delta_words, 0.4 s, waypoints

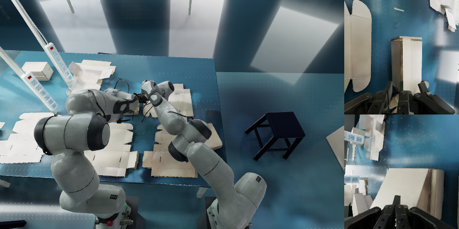R -271 1058 839, -78 61 13, 62 78 9, 0. L -324 1015 708, -2 78 62, -2 -62 78, 17. Camera 1170, 1 83 56, 100 -1 0

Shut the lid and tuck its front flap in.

R left 2 down 24 away 6 tipaway 0 L right 1 down 1 close 16
